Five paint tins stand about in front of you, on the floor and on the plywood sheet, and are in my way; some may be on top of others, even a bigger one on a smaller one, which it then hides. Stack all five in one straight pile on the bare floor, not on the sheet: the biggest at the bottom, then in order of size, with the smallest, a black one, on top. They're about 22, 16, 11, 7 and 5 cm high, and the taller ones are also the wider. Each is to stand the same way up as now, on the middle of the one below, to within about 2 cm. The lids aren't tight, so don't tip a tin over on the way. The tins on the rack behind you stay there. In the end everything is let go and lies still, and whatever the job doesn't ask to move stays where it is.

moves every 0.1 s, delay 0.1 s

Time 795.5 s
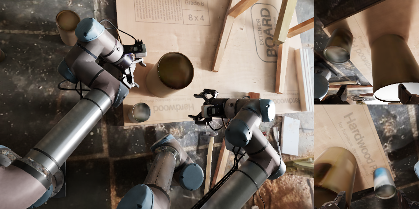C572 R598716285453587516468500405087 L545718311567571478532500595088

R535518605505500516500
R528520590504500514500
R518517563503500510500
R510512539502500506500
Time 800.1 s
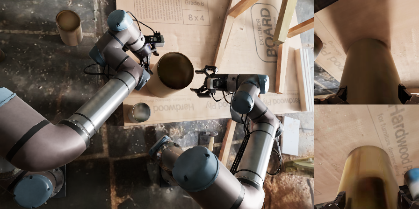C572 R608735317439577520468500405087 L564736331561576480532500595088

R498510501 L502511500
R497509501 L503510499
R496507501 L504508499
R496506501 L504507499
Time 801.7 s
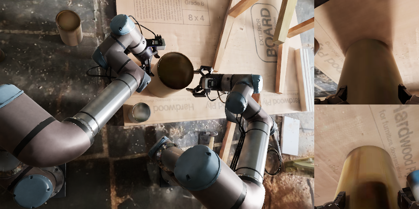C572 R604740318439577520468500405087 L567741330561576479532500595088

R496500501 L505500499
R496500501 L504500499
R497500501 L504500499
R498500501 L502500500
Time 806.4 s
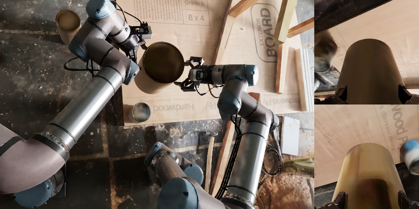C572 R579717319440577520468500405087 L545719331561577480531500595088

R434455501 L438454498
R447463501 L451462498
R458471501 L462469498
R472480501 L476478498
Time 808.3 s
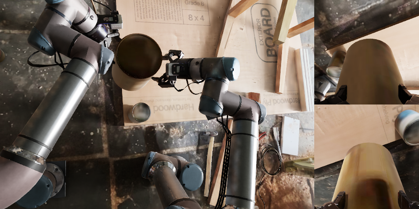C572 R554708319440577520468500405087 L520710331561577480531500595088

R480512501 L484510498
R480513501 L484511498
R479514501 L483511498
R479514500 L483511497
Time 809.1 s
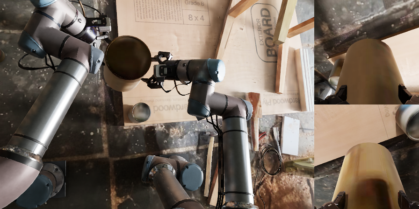C572 R545715319440577520468500405087 L511717331561577480531500595088

R480513501 L484511498
R479514501 L483512498
R479514501 L483513498
R479514501 L483514498
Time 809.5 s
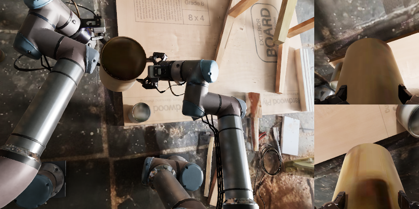C572 R541718319440577520468500405087 L506719331561577480531500595088

R481512501 L485512498
R481512501 L485512498
R481512501 L484512498
R480513501 L484513498
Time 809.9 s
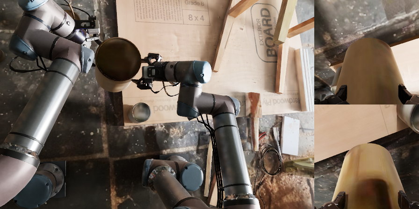C572 R536722319440577520468500405087 L502723331561577480531500595088

R480513501 L483513498
R479514501 L483514498
R479514501 L483514498
R481512501 L484512498
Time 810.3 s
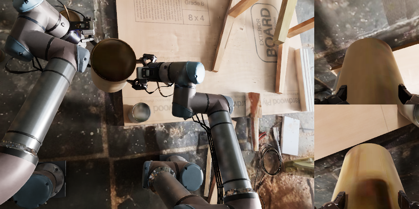C572 R532725319440577520468500405087 L497726331561577480531500595088

R481512501 L484512498
R481512501 L484513498
R480513501 L484513498
R480514501 L483514498
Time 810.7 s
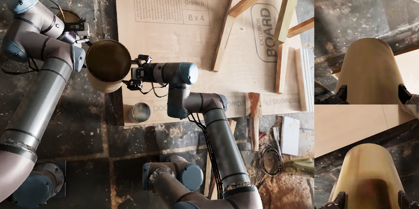C572 R527729319440577520468500405087 L493730331561577480531500595088

R479514501 L483514498
R479514501 L483514498
R481512501 L484513498
R482511501 L485512498
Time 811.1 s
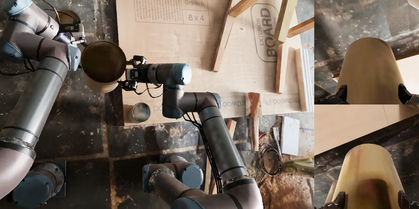C572 R523732319440577520468500405087 L489733331561577480531500595088

R483510501 L486512498
R486508501 L490509498
R487507501 L491509498
R488507501 L491508498
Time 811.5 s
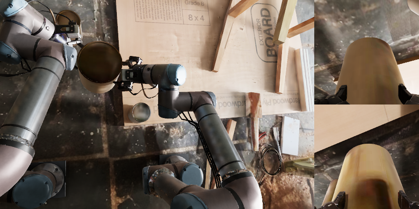C572 R519735319440577520468500405087 L485736331561577480531500595088

R489507501 L492508498
R490507501 L493508498
R491507501 L494509498
R492507502 L495509498
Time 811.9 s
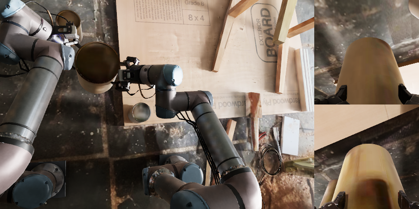C572 R517737319440577520468500405087 L483738331561577480532500595088

R493507502 L496508498
R494507502 L497508498
R495506501 L499507498
R496506501 L499507498
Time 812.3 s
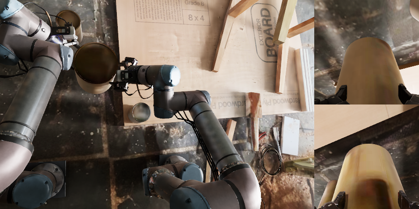C572 R516740319440577520468500405087 L481740331561577480531500595088

R497505501 L500506498
R497504501 L500506498
R497504501 L501505498
R498503501 L501505498
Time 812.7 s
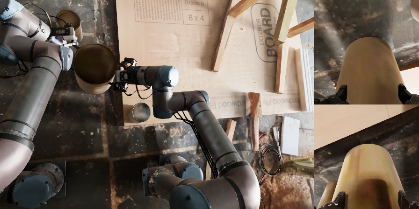C572 R515741319440577520468500405087 L481742331561577480532500595088

R498502502 L501504498
R498502502 L501504498
R498502502 L501504498
R498502501 L501504498
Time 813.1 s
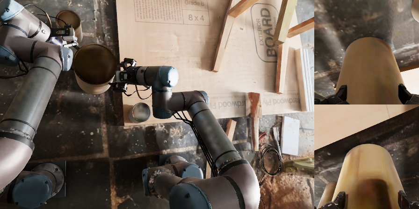C572 R515742319440577520468500405087 L481743331561577480532500595088

R498502501 L501504498
R498502501 L501504498
R499502501 L501504498
R499502501 L501503498
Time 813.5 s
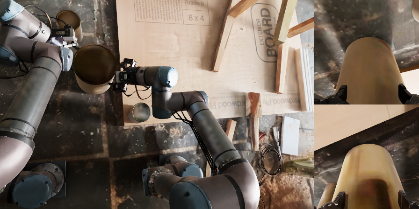C572 R515743319440577520468500405087 L481744331561577480532500595088

R499502501 L501503498
R499502502 L501503498
R499501502 L501502498
R499500502 L501502498
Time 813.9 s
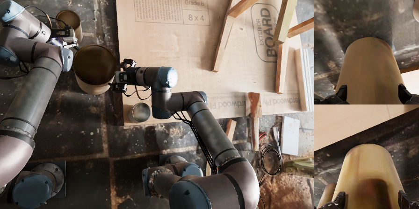C572 R515744319440577520468500405087 L481745331561577480532500595088

R499500502 L501501498
R499499502 L502500498
R499499502 L502500498
R499498502 L502500498
R499498501 L501500498
R499498501 L501500498
R499499501
R500499501 L501501499
R503500500 L498501500
R505500500 L495501500
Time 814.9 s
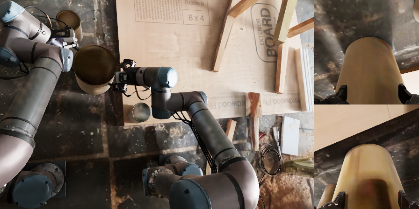C572 R515745319440577520468500405087 L481746331561577480532500595088

R511496498 L489496502
R515491497 L484492504
R529481496 L473481512
R540471496 L464471519
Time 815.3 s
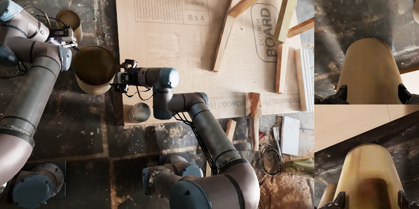C572 R517744319439577520468500405087 L479745332562576480532500595088

R549462506 L462462533500492500500
R555456515 L463456544500485500500
R556452528 L469453555499479500500
R556450537 L475452562499475500500
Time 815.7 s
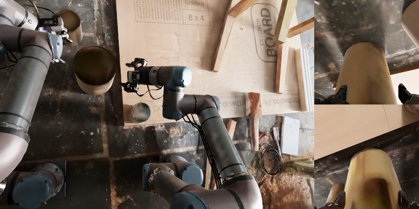C572 R528736320439577520468500405087 L471737339562576483527500596088

R548456537 L481457558499476500500
R541462534 L485463551500479500500
R529473524 L489474536500485500500
R519483516 L493483523500490500500
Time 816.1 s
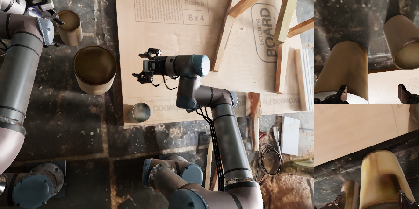C572 R539726328439577520468500405087 L466727353564576495508500600088

R511491509 L495491512500495500500
R506495505 L497495506
R503498503 L498498503
R502499502 L498499501
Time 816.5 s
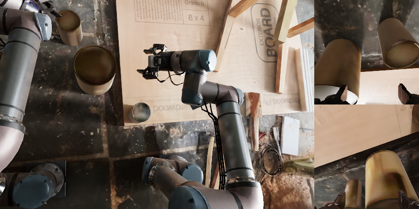C572 R543723330439577520468500405087 L465724357565576498502500600088

hold
hold
hold
hold
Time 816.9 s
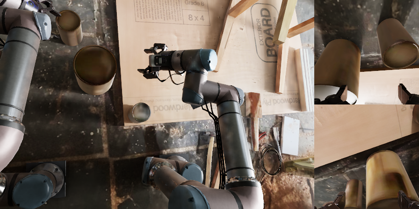C572 R543722331439577520468500405087 L465723357565576499502500600088

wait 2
R497499504
R490497515500497500500
R478496533500494500500
R463496553500491500500
R445500571500488500500
R427507585500485500500
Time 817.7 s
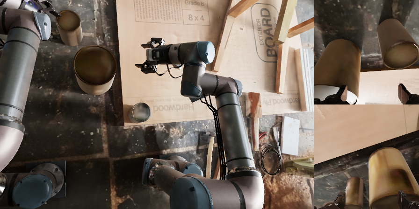C572 R539721338439577518472500404087 L465723357565576499502500600088

R409518591500483500500
R424518571500487500500
R413528568500486500500
R404538562500486500500
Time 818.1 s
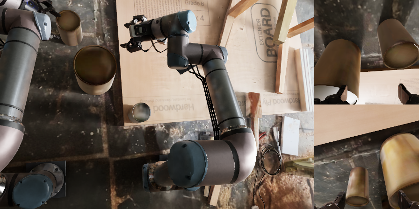C572 R521724358437577510484500401087 L465723357565576498502500600088

R394547558500485500500
R415540543500488500500
R417542535500489500500
R427539525500491500500
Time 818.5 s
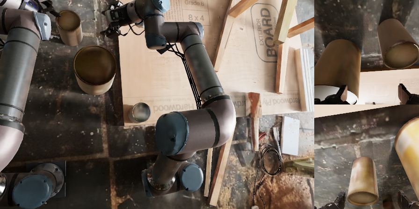C572 R499733372436577503495500400087 L465723357565576498502500600088

R440533518500493500500
R457524511500495500500
R473515507500497500500
R486509503
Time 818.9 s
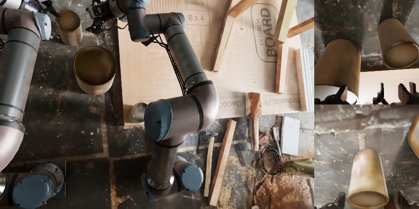C572 R484741377436577499502500400087 L465723357565576499502500600088

R493505502
R497502501
R498501500
hold
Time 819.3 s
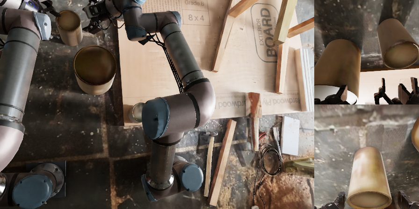C572 R482742378436577498503500400087 L465723357565576499502500600088

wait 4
L495511514500499500500
L484537543500497500500
L471566570500495500500
L466576575500495500500
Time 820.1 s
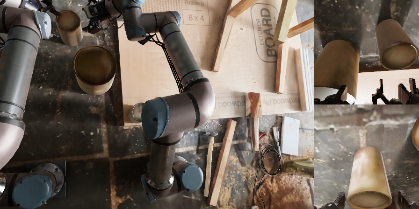C572 R482742378436577498503500400087 L464726360565576499501500600088

L472563559500496500500
L480544539
L488526521
L494514510
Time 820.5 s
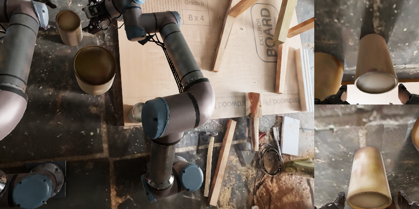C572 R482743378436577498503500400087 L458740375565576502498500600088

L497508505
L498505502
L499503501
hold
